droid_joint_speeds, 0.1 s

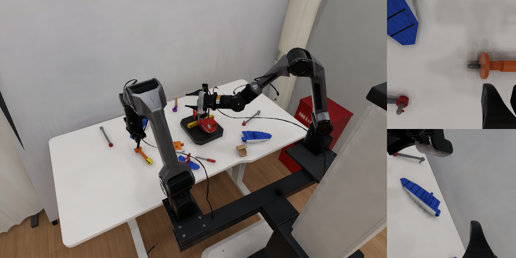R joints 52 115 -58 17 -42 -63, 360 97 237, 73 64 -22, 55 -36 76, 41. L joints 5 117 -74 1 47 78, 386 347 94, 5 3 -100, -96 -28 -6, 20. Camera -392 449 840, 66 -33 -68, -45 -89 0

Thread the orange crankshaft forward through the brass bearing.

[0.00, 0.00, 0.00, 0.00, 0.00, 0.00, 0.58, 0.02, 0.24, 0.07, -0.02, -0.30, 0.02, 0.80]
